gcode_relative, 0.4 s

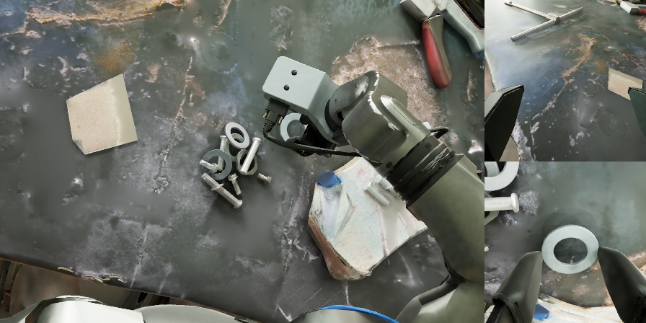R 290 -71 24, -1 0 -100, 98 -21 -1, 44. L 162 341 136, 83 -48 -28, -49 -87 4, 82. Camera 72 245 705, 21 -34 -92, 27 -88 39

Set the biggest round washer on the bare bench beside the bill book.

T1 G91 G1 X3.8 Y-1.6 Z-7.1 A0.5 B-1.3 C1.1 S0.0
T2 G91 G1 X0.0 Y0.0 Z0.0 A0.0 B0.0 C0.0 S81.8
